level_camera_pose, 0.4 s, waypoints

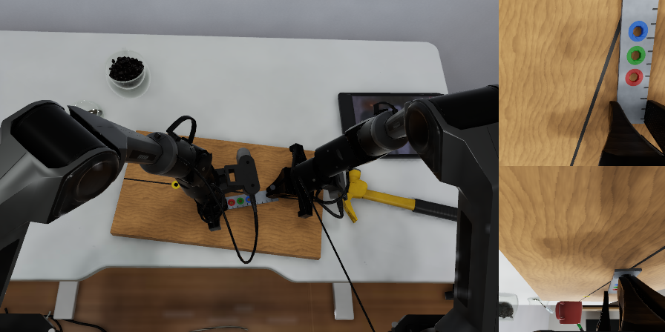R 84 800 317, -64 77 -5, 8 0 -100, 3. L -33 809 293, 14 99 3, 19 0 -98, 26. Camera 844, 4 91 42, 100 -4 0
R521700329436577495508500400003 L492702323514599503519500402026

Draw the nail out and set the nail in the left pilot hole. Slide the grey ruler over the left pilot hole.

R521697329436577495508500400000 L492702323514599503519500402000
